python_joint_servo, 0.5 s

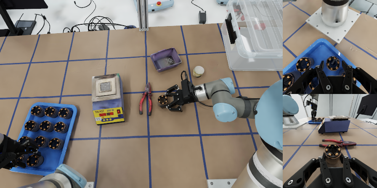R joints 81 -60 126 -139 -29 -110, 478 -81 25, -1 88 -47, 100 1 -1, 51. L joints -34 -84 -138 -68 97 197, 221 520 53, -30 -23 -93, -61 80 0, 70. Camera 179 -8 793, 41 4 -91, -3 -100 -6
right.servo_j([1.410, -1.039, 2.204, -2.421, -0.514, -1.928])
right.gripper.move(0.051)
left.servo_j([-0.588, -1.471, -2.415, -1.184, 1.687, 3.440])
left.gripper.move(0.070)

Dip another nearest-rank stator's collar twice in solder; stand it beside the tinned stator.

right.servo_j([1.408, -1.020, 2.203, -2.435, -0.515, -1.931])
right.gripper.move(0.072)
left.servo_j([-0.587, -1.473, -2.420, -1.177, 1.687, 3.442])
left.gripper.move(0.014)
